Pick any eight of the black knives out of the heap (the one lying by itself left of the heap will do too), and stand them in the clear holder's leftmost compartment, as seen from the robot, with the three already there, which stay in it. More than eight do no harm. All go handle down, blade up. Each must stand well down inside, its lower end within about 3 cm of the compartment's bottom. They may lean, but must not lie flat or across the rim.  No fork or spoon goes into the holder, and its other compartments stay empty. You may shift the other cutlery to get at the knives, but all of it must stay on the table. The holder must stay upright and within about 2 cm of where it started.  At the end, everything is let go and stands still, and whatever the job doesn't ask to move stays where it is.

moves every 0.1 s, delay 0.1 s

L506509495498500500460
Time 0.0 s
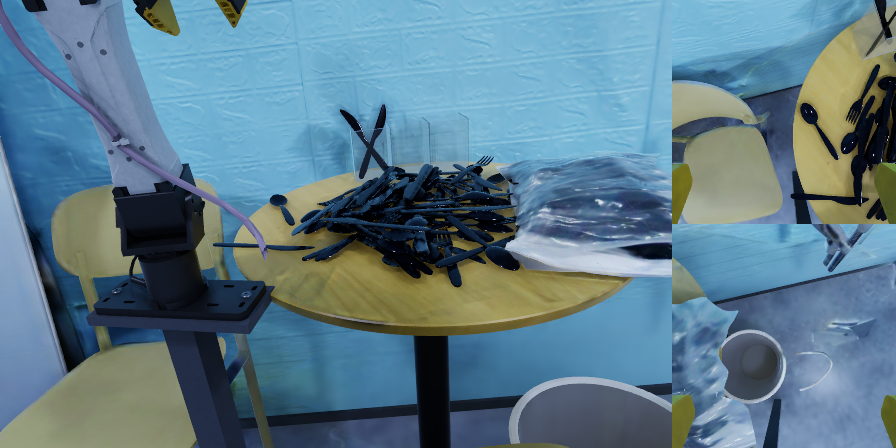C522 R634494393513586549597499476094 L454494441511586549596502474094

L513518490496500500460
L524532481494501501460
L530537475495500502469
L533543469496500503481
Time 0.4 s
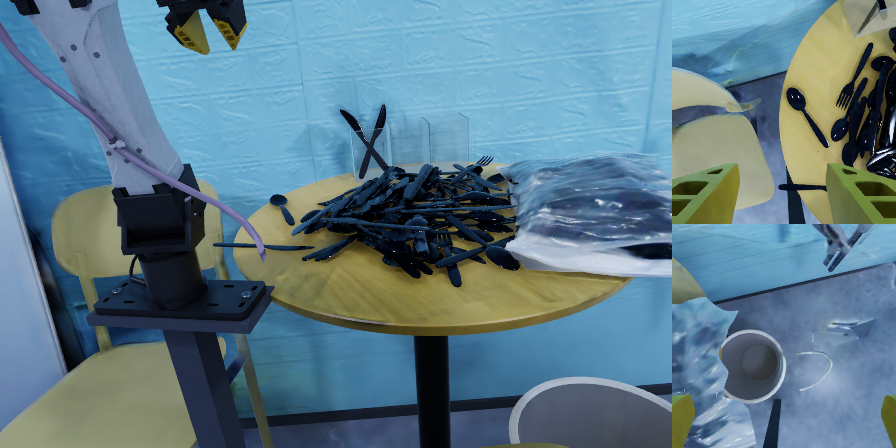C522 R634494393513586549597499476094 L462506436513591539595500469029

L533547467497499503495
L531550466499499503500
L529550466501499502500
L525545469503499501500
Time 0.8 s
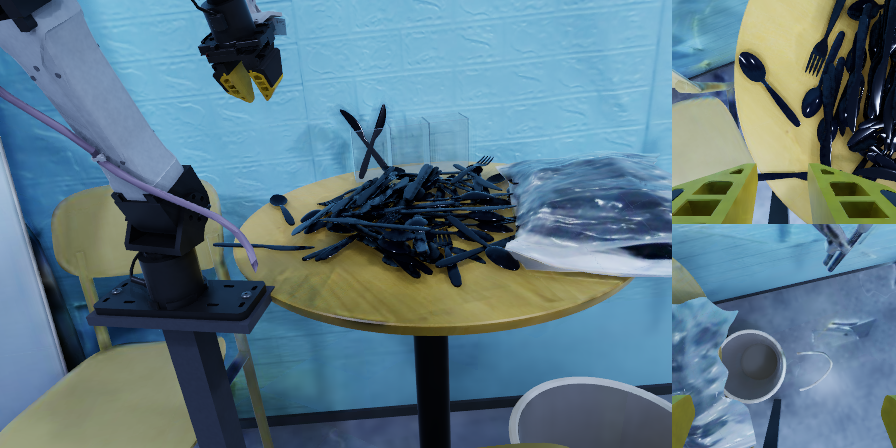C522 R634494393513586549597499476094 L475525423512594533592501462025

L522540471505499499500
L518532478506498498500
L514526483505498497500
L508517491505497498500
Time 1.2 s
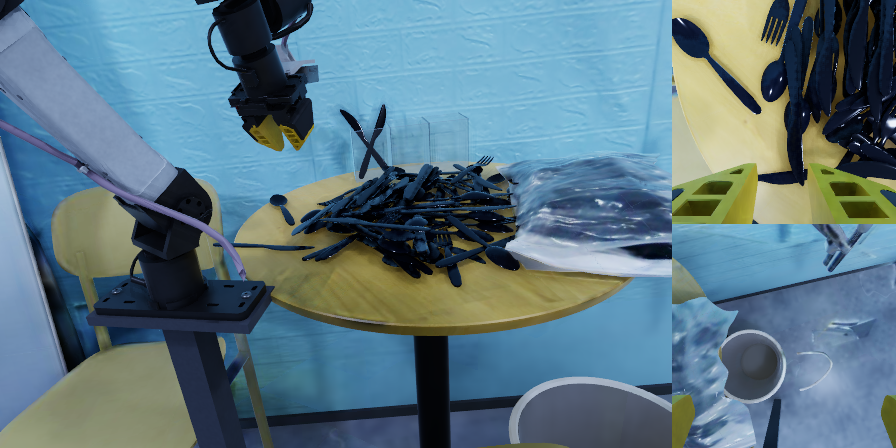C522 R634494393513586549597499476094 L482539413515593534591501458025

L504511496504497498500
L501503501504498498500
L500498503504498498500
L501496503504499499500
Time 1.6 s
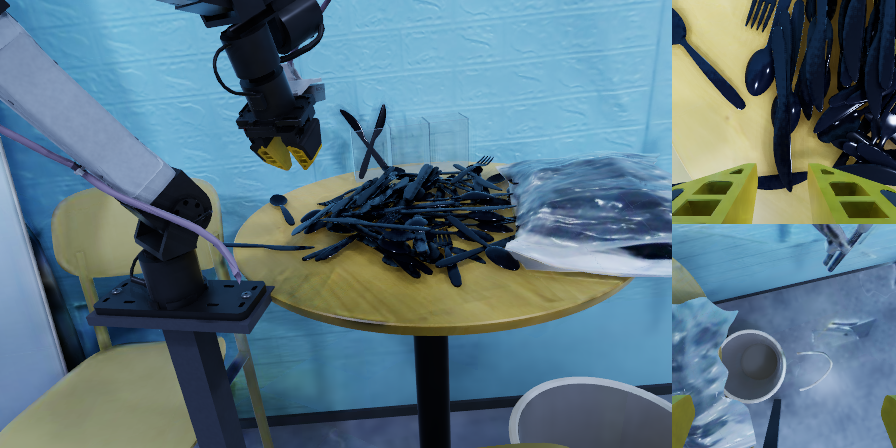C522 R634494393513586549597499476094 L483543411515593535591501459025

L501495504504499499500
L501495504504500499500
L501495504504500499500
L501496503503500499500
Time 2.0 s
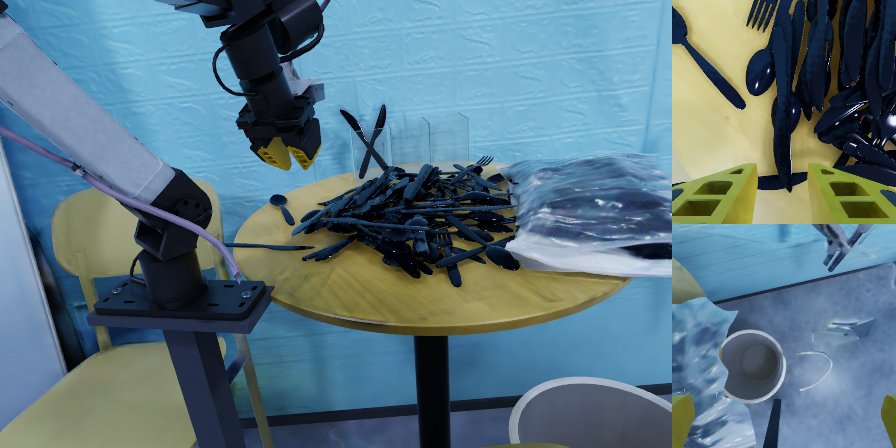C522 R634494393513586549597499476094 L483543411515592536591501460025

L501496503503500499500
L501496503503500499500
L501496503503500499500
L501496503503500499500
L501496503503500499500
L500496503503500499500
L500497502
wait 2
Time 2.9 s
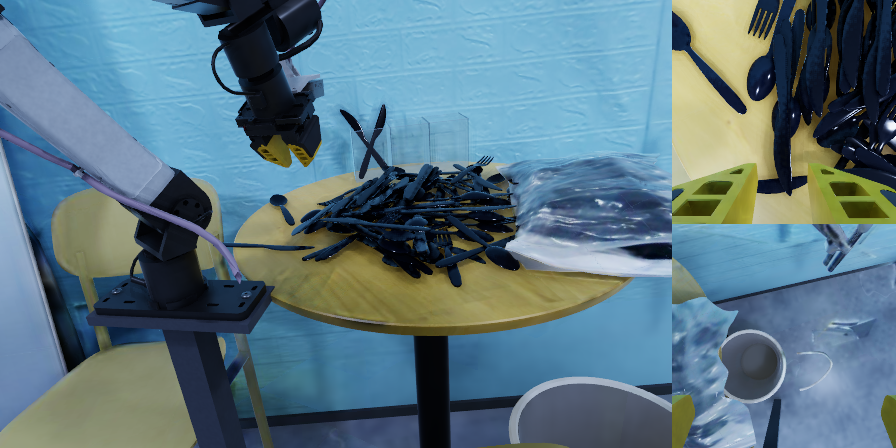C522 R634494393513586549597499476094 L483542412516591537592501460025

hold
L499512496500499500500
L497524490498499501500
L492537483496498501500
L491541480495497501500
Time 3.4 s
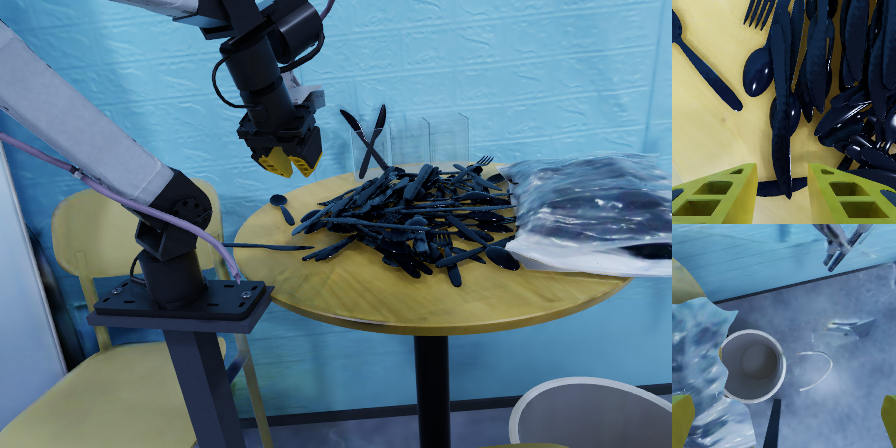C522 R634494393513586549597499476094 L482551408515592536591501460025

L492538485497497500500
L495533491498497500500
L497525496
L498519497
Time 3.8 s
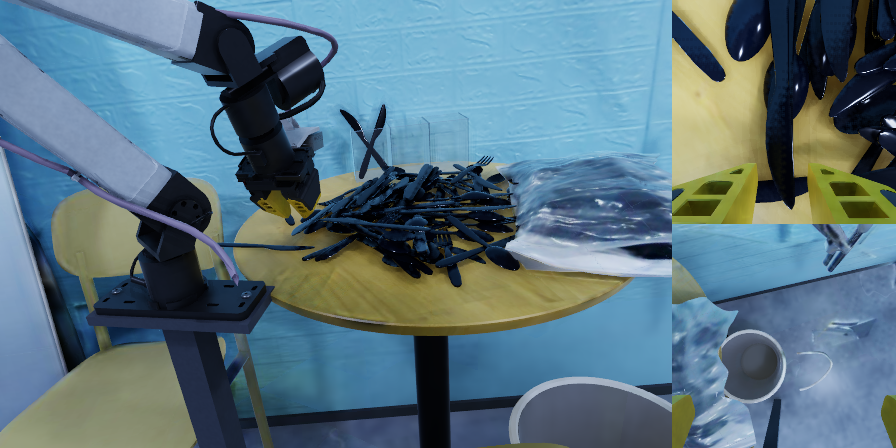C522 R634494393513586549597499476094 L480560405515592535592500461025

L498515498
L498513498
L498509499
L498505499
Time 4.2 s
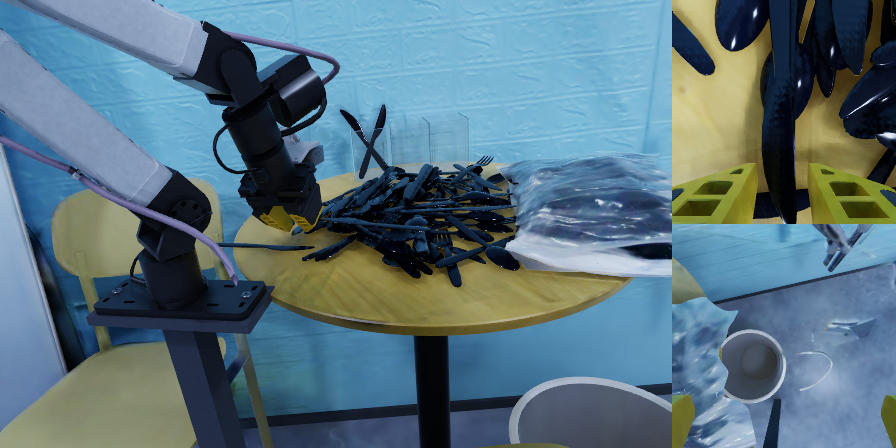C522 R634494393513586549597499476094 L480564405515593535592500462025

L499503499
L499502499
L499502500
L499502500
L499502500
L499502500
L499502500
L499502500
hold
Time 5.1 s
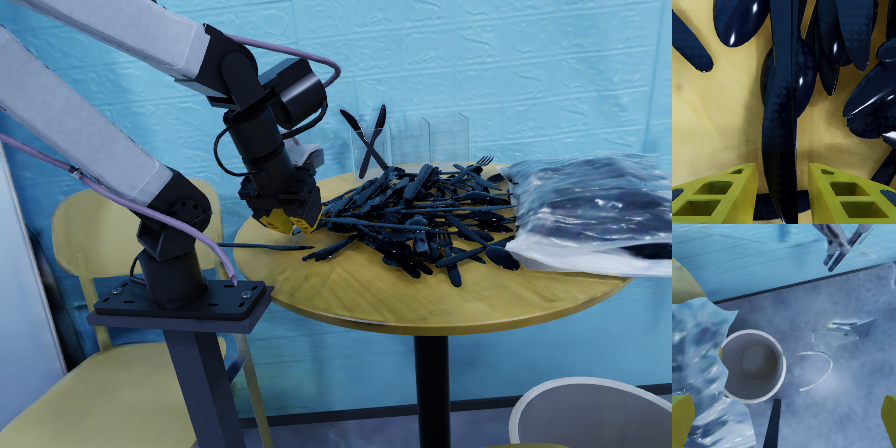C522 R634494393513586549597499476094 L480565405514593534592500462025

hold
hold
hold
L500500500500500500495
L500500500500500500495
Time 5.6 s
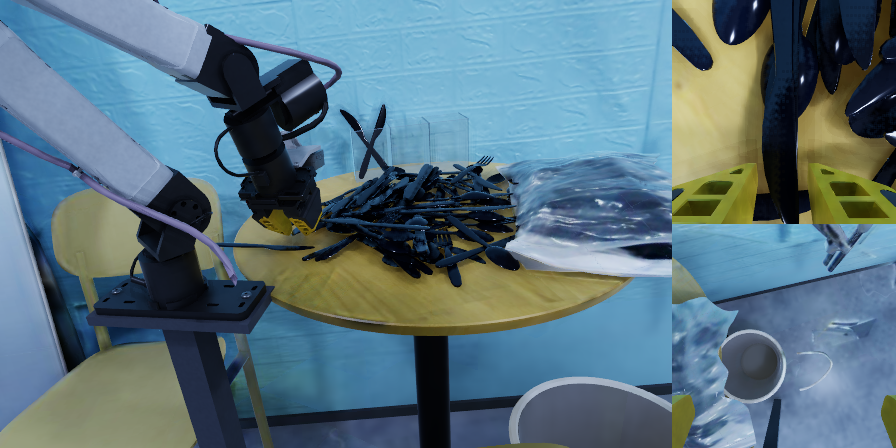C522 R634494393513586549597499476094 L480565405514593534592500462022

L500500500500500500494
L500500500500500500494
L500500500500500500494
L500500500500500500494
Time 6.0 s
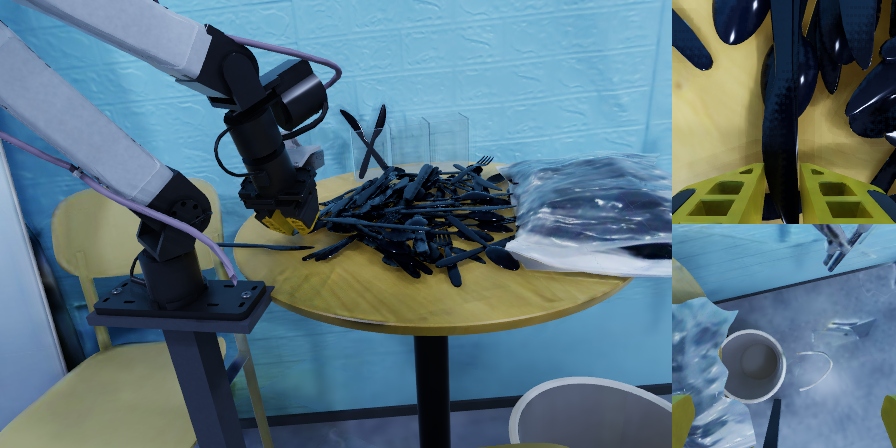C522 R634494393513586549597499476094 L480565405514593534592500462016

L500500500500500500495
L500500500500500500495
L500494500500500500507
L500489500
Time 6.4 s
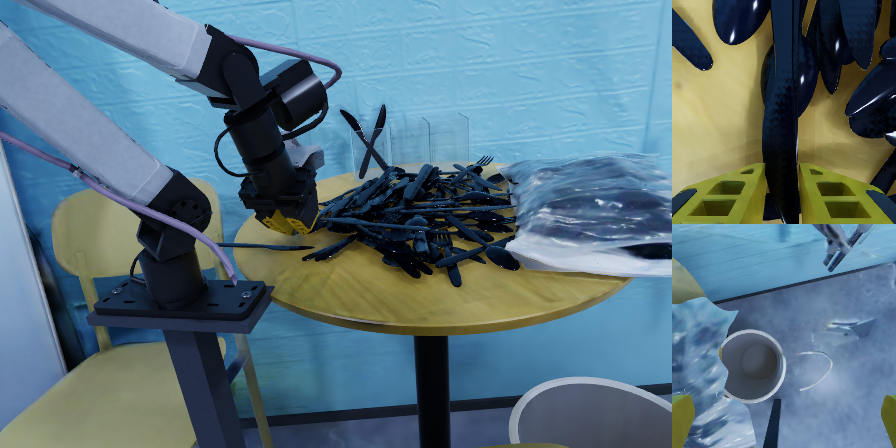C522 R634494393513586549597499476094 L480565405514593534592500462015

L500476501
L503464502
L509453505502500496500
L511448507503500495500
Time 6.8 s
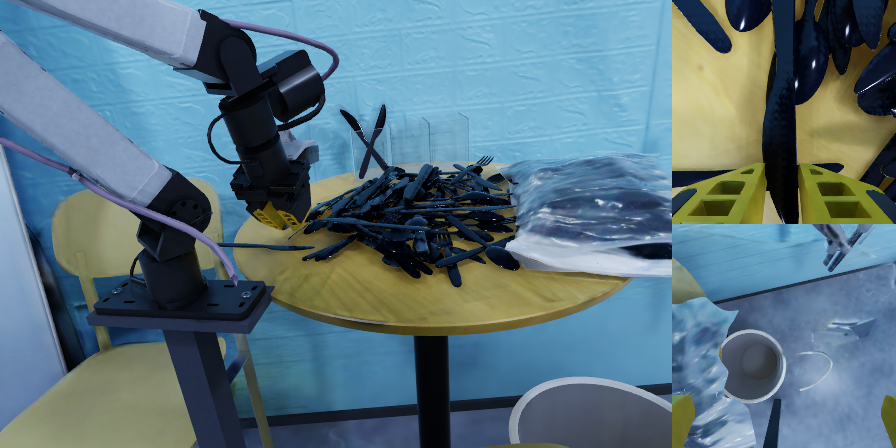C522 R634494393513586549597499476094 L478557403510594532592503462015

L510452506503500495500
L508458505503500495500
L506475504502500496500
L506489504502500496500
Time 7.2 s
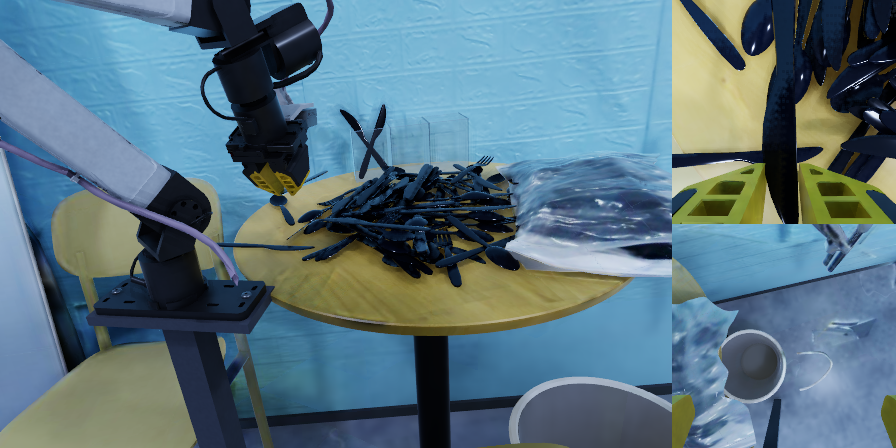C522 R634494393513586549597499476094 L479548404511594533592502462015

L505495502502501497500
L504495502501500497500
L502496501
L502496500
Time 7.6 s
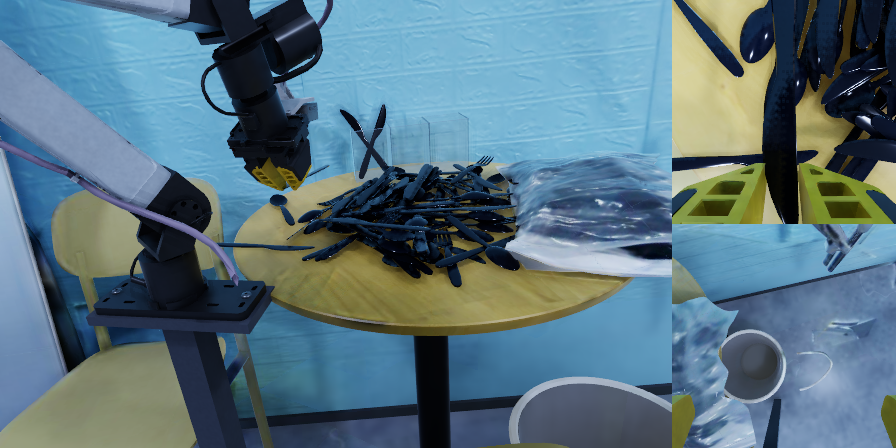C522 R634494393513586549597499476094 L480548405512593534592502462015

L502496500
L502496500
L502496501
L502496500
L502496500
L502496500
L502496500
L502496501
L502496500
L502497500
L502497500
L503487506501505503500
L503477511502509508500
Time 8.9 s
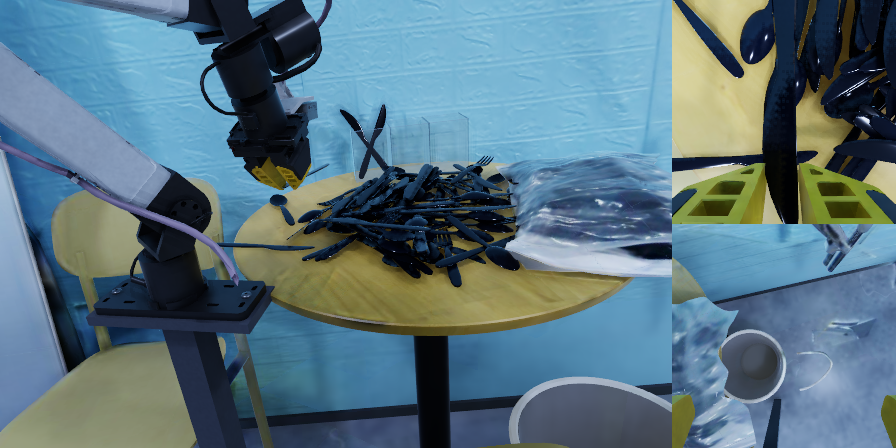C522 R634494393513586549597499476094 L480546405511594533592503461015

L507466525504520517500
L509460538506529524500
L511459548507538530500
L512459552507543533500
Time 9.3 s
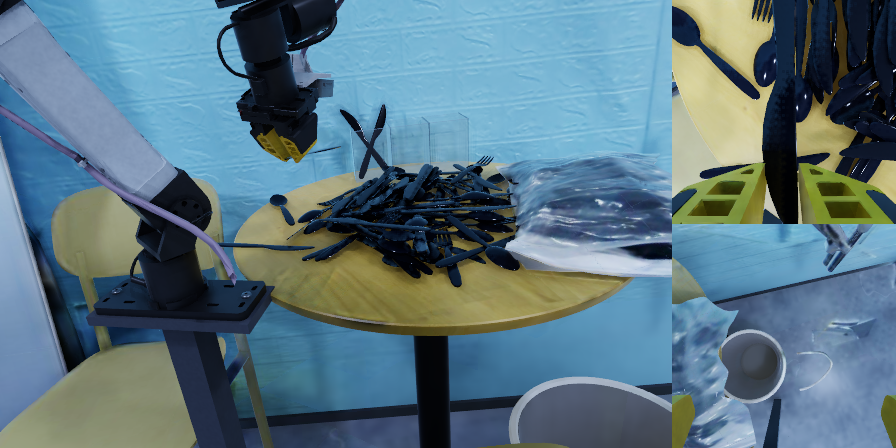C522 R634494393513586549597499476094 L482537413500594533580520443015

L513460555506545534500
L513461556505546535500
L513462558505546536500
L514462558504546536500
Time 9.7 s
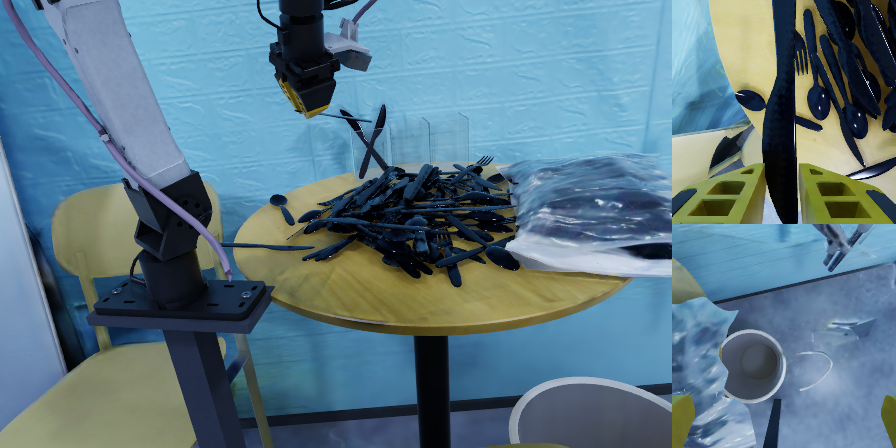C522 R634494393513586549597499476094 L488525431487590541538543418015

L513463559503545538500
L512464560502544539500
L511467561501542541500
L510469561500541543500
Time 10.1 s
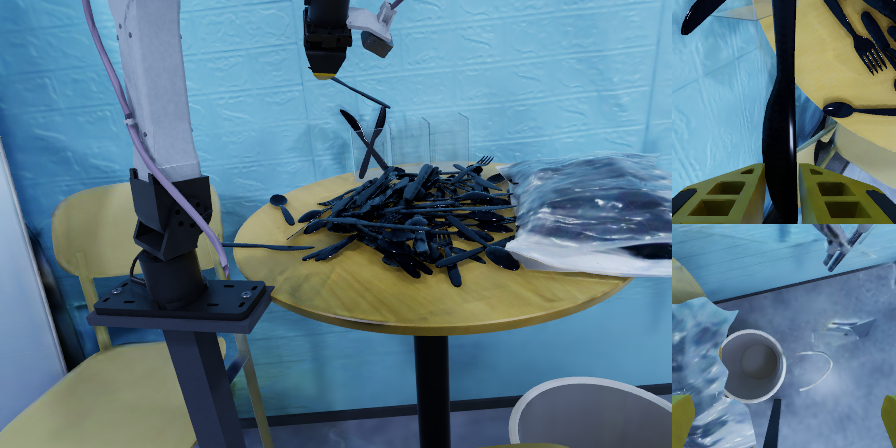C522 R634494393513586549597499476094 L494513450477582552485550415015

L508474560499537544500
L505477558499534545500
L502485551498528541500
L499490544497523538500
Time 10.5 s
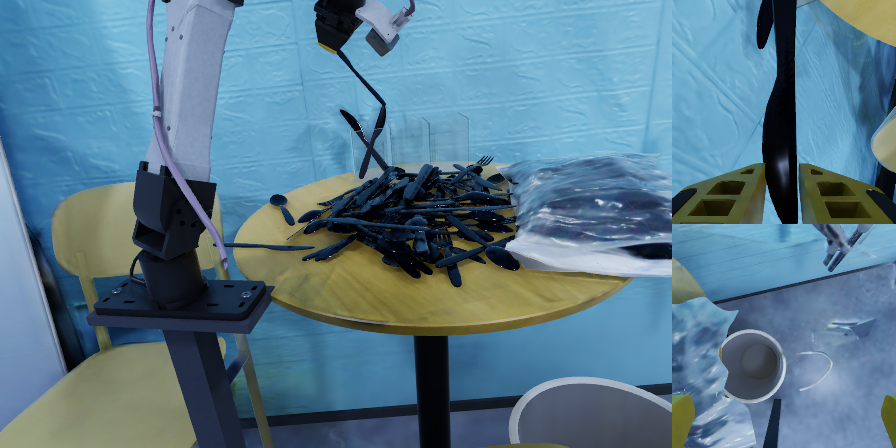C522 R634494393513586549597499476094 L498506469468571563441537428015

L499499536496518532500
L499507530496514528500
L502520518498509519500
L505530509499505513500
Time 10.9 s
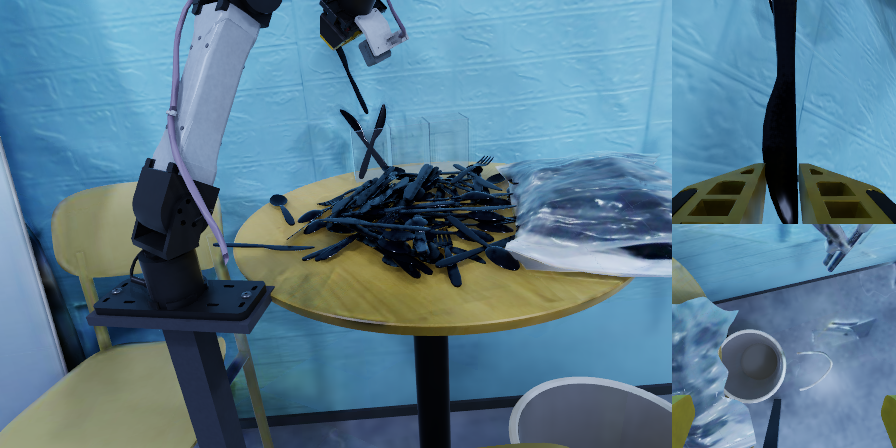C522 R634494393513586549597499476094 L500508480461562568423519439015

L504540500497502510500
L504540496498501507500
L508537495499501504500
L509536492499501503500
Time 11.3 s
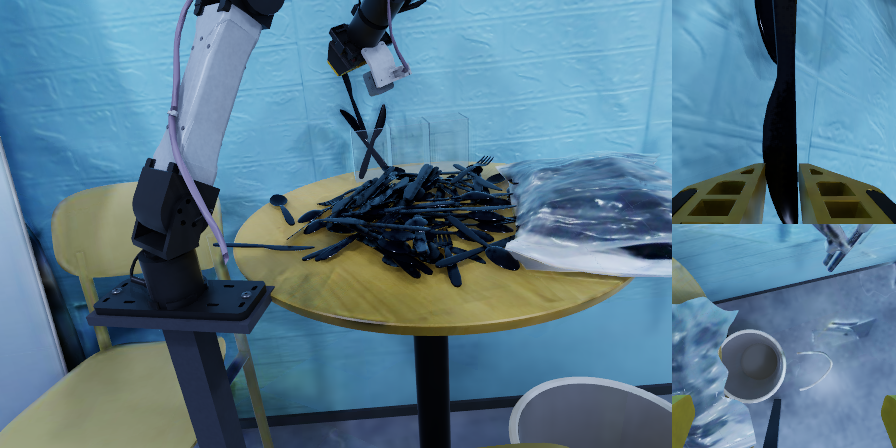C522 R634494393513586549597499476094 L501521480458561567422513439015

L508529493
L506527494
L504517496
L502510496
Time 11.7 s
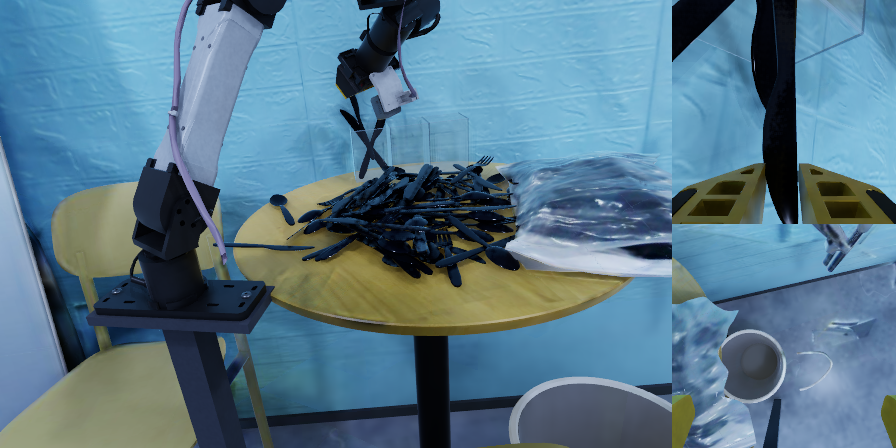C522 R634494393513586549597499476094 L503528479459562567421514440015

L502507497
L502507497
L502506497
L502506497
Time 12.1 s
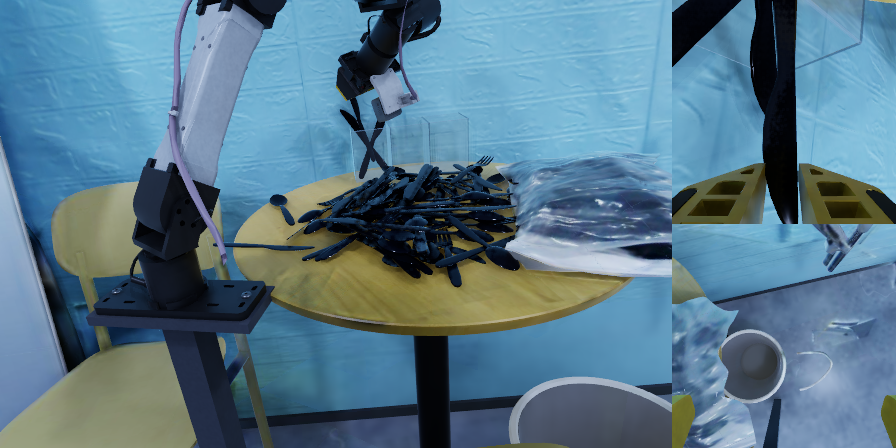C522 R634494393513586549597499476094 L503528479459561567422514439015

L502506498
L502506498
L502506498
L502506498
L502506498
L501507498
L500507498
L500507499
L500505500
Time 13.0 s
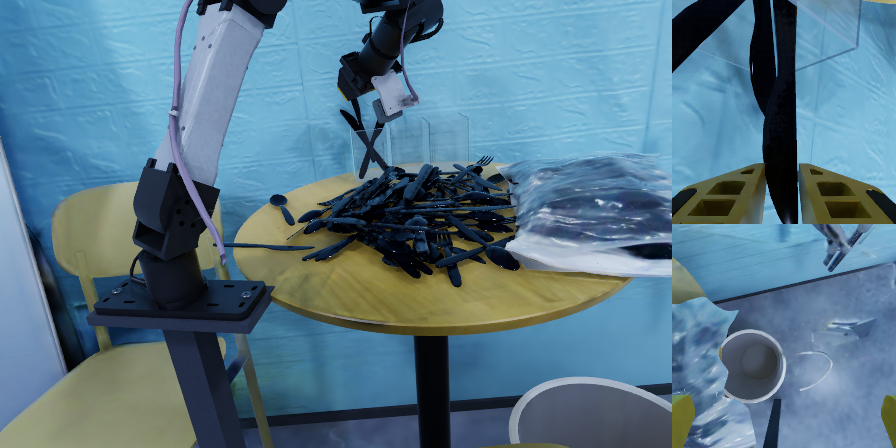C522 R634494393513586549597499476094 L504529478458561568421513440015

L500505500
L500505500
L500505500
L500505500
L500505500
L500505500
L500505500
L500505500
L500505500
L500503500
hold
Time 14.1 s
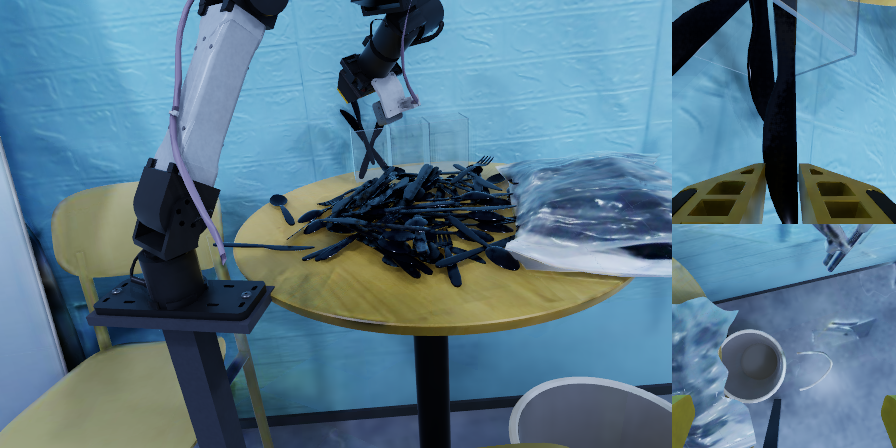C522 R634494393513586549597499476094 L504530479458561567421512440015

hold
hold
L500500500500500500516
L501500500500500500516
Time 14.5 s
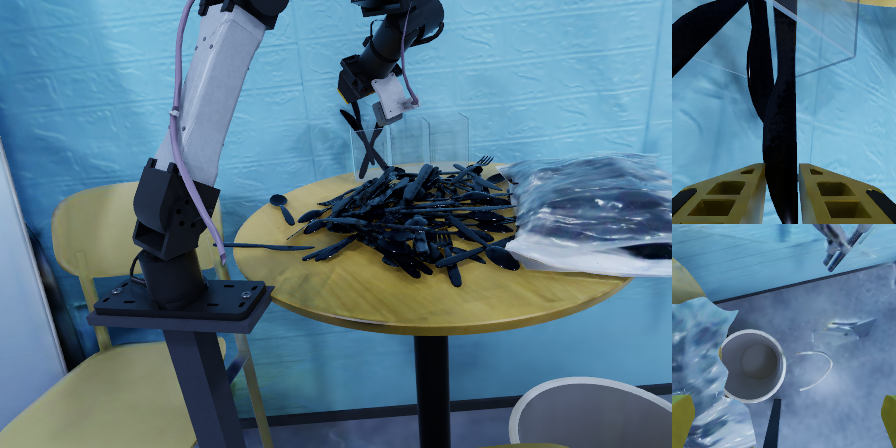C522 R634494393513586549597499476094 L504530479458561567421512440026

L500500500500500500509
hold
hold
hold
